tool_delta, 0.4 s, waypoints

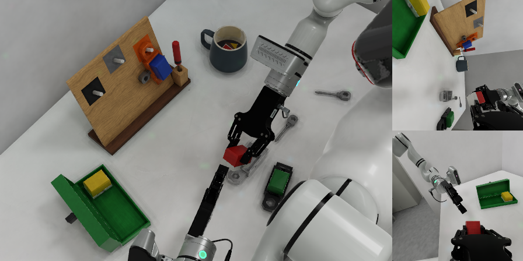R 83 940 488, -49 56 -66, -65 27 71, 33. L 42 919 417, 36 19 91, 15 -98 15, 48. Camera 1079, 0 87 50, 100 0 0

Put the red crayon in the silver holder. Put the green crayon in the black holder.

R446525501496449484489 L496475521520489545499
